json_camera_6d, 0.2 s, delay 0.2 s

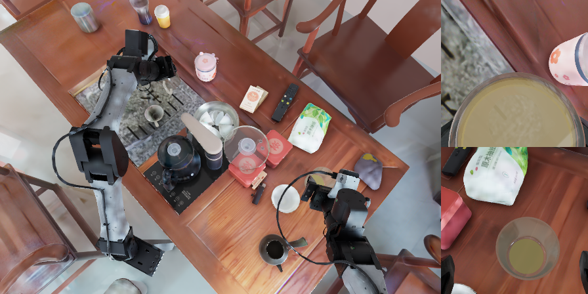R 308 108 752, 17 -50 85, 97 25 -4, 97. L -198 -261 903, 24 -22 95, 94 -19 -28, 80. Camera 896, 0 -34 -94
{"right": {"position": [0.308, 0.108, 0.752], "rotation": [0.188, -0.831, -0.523, 0.968, 0.246, -0.044], "gripper": 0.097}, "left": {"position": [-0.198, -0.261, 0.903], "rotation": [-0.241, -0.957, -0.160, 0.940, -0.189, -0.282], "gripper": 0.080}}

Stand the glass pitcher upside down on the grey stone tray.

{"right": {"position": [0.312, 0.133, 0.781], "rotation": [0.193, -0.883, -0.427, 0.964, 0.252, -0.084], "gripper": 0.098}, "left": {"position": [-0.262, -0.294, 0.991], "rotation": [0.042, -0.938, -0.344, 0.998, 0.057, -0.033], "gripper": 0.066}}
